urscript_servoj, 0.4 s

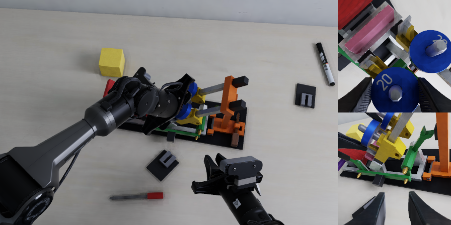R joints 55 80 -17 41 -35 -2, 252 -92 132, 77 43 -46, 31 -90 -32, 24. L joints -36 109 -82 -14 40 -76, 369 0 147, 32 -39 -86, 67 -55 50, 50. Camera -1 -14 951, 40 4 -91, 10 -99 0
servoj([0.9641, 1.3947, -0.2909, 0.7164, -0.6062, -0.0291]) # right
rq_move(193) # right
servoj([-0.6200, 1.8947, -1.4383, -0.2459, 0.7063, -1.3211]) # left
rq_move(129) # left

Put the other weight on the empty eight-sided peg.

rq_move(192) # right
servoj([-0.6390, 1.9160, -1.4347, -0.2394, 0.6805, -1.3359]) # left
rq_move(235) # left
